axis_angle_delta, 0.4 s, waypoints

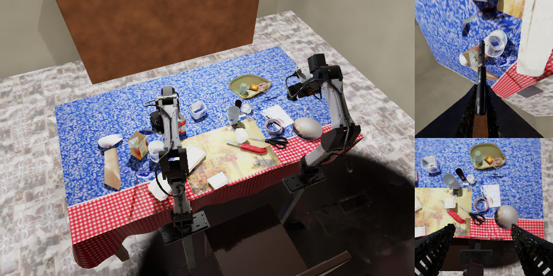R 271 -355 324, 48 1 -88, 0 -100 -1, 94. L 374 294 258, 32 37 -87, -89 -21 -41, 17. Camera -420 383 1233, 55 -23 -80, -39 -92 0

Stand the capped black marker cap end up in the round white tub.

right position: -0.1 0.1 -0.1; rotation: -0.31 -0.32 0.89 0.6; gripper: 9.4
left position: -0.8 2.3 -1.4; rotation: 0.66 0.74 0.08 8.0; gripper: 1.2
